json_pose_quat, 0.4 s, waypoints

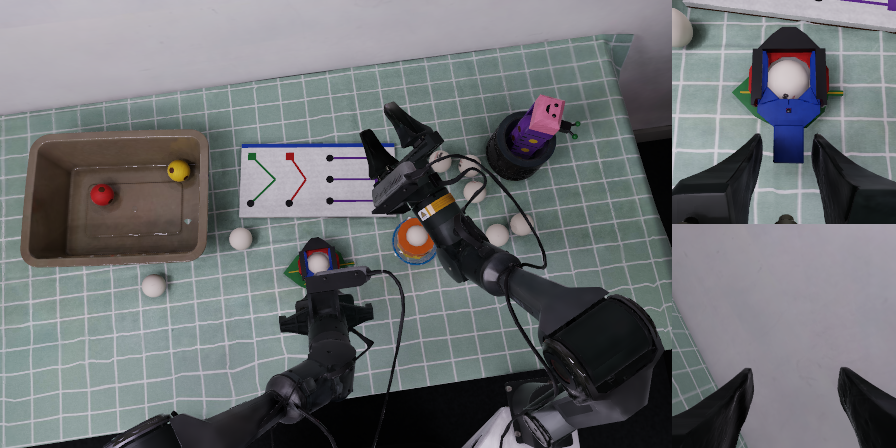R 438 -102 231, 92 39 4, 17 -49 85, 61. L 218 16 61, 50 0 -86, -1 -100 -1, 39. Camera 123 6 1002, 22 -3 -97, -14 -99 0
{"right": {"position": [0.438, -0.102, 0.231], "rotation": [0.223, 0.524, 0.451, 0.687], "gripper": 0.061}, "left": {"position": [0.218, 0.016, 0.061], "rotation": [0.002, -0.966, 0.004, -0.260], "gripper": 0.039}}

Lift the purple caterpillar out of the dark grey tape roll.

{"right": {"position": [0.417, -0.158, 0.228], "rotation": [0.202, 0.621, 0.309, 0.692], "gripper": 0.060}, "left": {"position": [0.196, 0.026, 0.098], "rotation": [0.007, -0.966, -0.001, -0.259], "gripper": 0.040}}
